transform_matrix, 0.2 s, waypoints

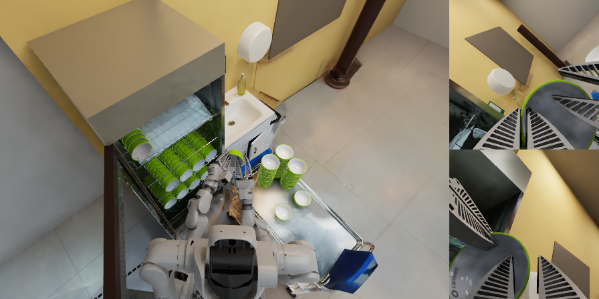R 530 -55 461, 83 14 55, -1 -96 26, 34. L 546 16 486, 92 -37 -15, -34 -55 -76, 7. Camera -117 15 1568, 54 2 -84, 4 -100 0
right matrix: -0.563 -0.011 0.826 0.530 0.223 -0.965 0.139 -0.055 0.795 0.263 0.546 0.461; gripper: 0.034
left matrix: -0.199 -0.342 0.918 0.546 -0.747 -0.553 -0.368 0.016 0.634 -0.760 -0.145 0.486; gripper: 0.007

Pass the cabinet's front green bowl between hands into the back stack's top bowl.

right matrix: -0.564 -0.012 0.826 0.535 0.222 -0.965 0.138 -0.055 0.795 0.261 0.547 0.462; gripper: 0.033
left matrix: -0.199 -0.342 0.918 0.546 -0.747 -0.553 -0.368 0.016 0.634 -0.760 -0.146 0.486; gripper: 0.000
